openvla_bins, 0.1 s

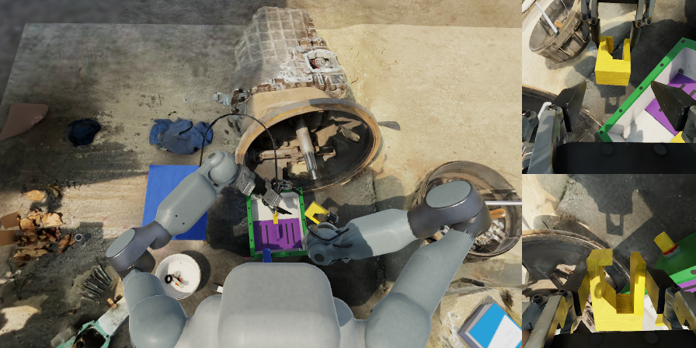R 217 153 1397, 15 -14 98, -57 80 20, 52. L 115 99 1362, 80 40 45, -51 84 17, 71. Camera 1583, -1 -38 -93

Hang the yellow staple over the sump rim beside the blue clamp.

127 127 127 128 128 127 28 128 128 128 128 128 128 178
